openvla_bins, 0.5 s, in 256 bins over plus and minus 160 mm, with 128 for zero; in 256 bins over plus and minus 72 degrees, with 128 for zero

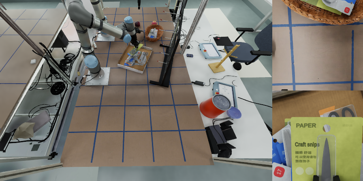R 4 -511 1268, 26 48 84, 76 43 -48, 17. L 34 -987 1281, 1 49 87, 1 87 -49, 87. Camera 997, -1 -48 -87

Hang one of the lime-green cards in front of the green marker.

182 117 51 141 175 127 0 128 128 128 128 128 128 254
